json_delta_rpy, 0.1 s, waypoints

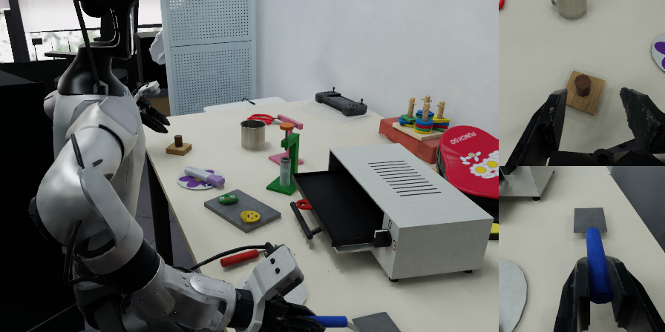R 226 -355 52, 91 -7 -42, -8 -100 0, 15. L 162 419 79, 77 -27 -58, -33 -94 0, 50. Camera -17 -776 510, 30 85 -42, 94 -33 0

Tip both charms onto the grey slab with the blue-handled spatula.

{"right": {"position": {"x": -5.1, "y": 2.1, "z": -18.0}, "rotation": {"roll": -0.4, "pitch": 1.2, "yaw": 0.5}, "grip": 0.00}, "left": {"position": {"x": -0.5, "y": 0.7, "z": -0.7}, "rotation": {"roll": 0.1, "pitch": -0.1, "yaw": 0.1}, "grip": 0.61}}
